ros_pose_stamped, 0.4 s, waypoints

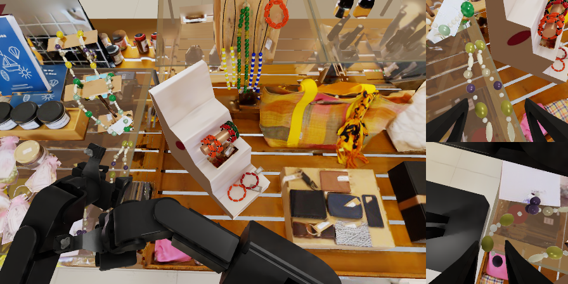R 268 56 302, -14 56 -82, 97 24 -1, 31. L 439 64 304, 65 -28 -70, -41 -91 -1, 68. Camera 194 -187 889, 50 2 -87, 1 -100 -2
right_pose: {position: {x: 0.2675, y: 0.0563, z: 0.3019}, orientation: {x: -0.587, y: -0.751, z: -0.184, w: 0.240}}
right_gripper: {position: 0.0309}
left_pose: {position: {x: 0.4394, y: 0.0641, z: 0.3045}, orientation: {x: 0.903, y: -0.193, z: 0.377, w: 0.077}}
left_gripper: {position: 0.0682}

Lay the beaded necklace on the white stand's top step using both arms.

right_pose: {position: {x: 0.2647, y: 0.0594, z: 0.3012}, orientation: {x: -0.583, y: -0.754, z: -0.184, w: 0.241}}
right_gripper: {position: 0.0303}
left_pose: {position: {x: 0.4394, y: 0.0642, z: 0.3044}, orientation: {x: 0.903, y: -0.193, z: 0.377, w: 0.077}}
left_gripper: {position: 0.0684}
